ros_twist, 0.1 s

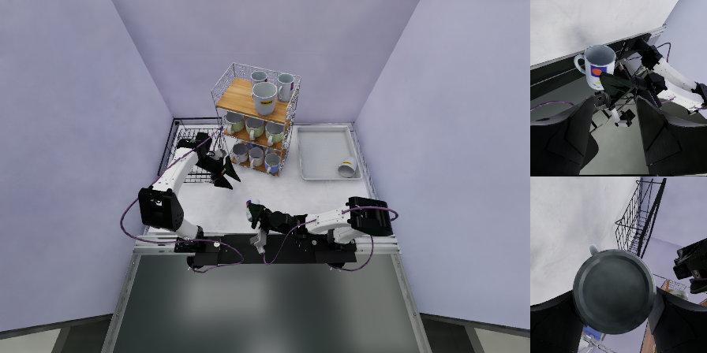R 124 54 128, 36 85 -39, 7 39 92, 62. L 212 131 227, -8 -71 -70, 29 -69 66, 50. Camera -181 -1 956, 50 0 -87, -1 -100 -1

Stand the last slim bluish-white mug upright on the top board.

right_twist: {linear: {x: -0.008, y: -0.039, z: 0.079}, angular: {x: 0.58, y: 0.14, z: 0.01}}
right_gripper: {position: 0.021}
left_twist: {linear: {x: 0.004, y: -0.010, z: 0.066}, angular: {x: -0.46, y: -0.14, z: 0.41}}
left_gripper: {position: 0.050}
